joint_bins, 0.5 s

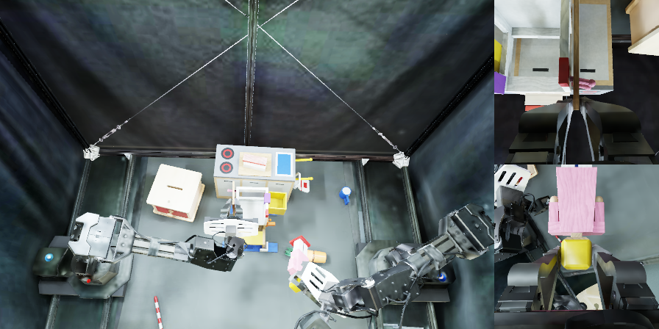R joints 29 -17 4 -25 79 -28, -88 -124 346, 18 52 -84, -49 -69 -53, 32. L joints -4 18 1 60 83 70, 161 40 225, 86 0 -51, 0 100 -1, 6. Camera -214 14 1245, 44 -1 -90, 2 -100 2

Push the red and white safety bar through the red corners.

128 128 128 128 128 128 0 127 128 128 128 129 128 85
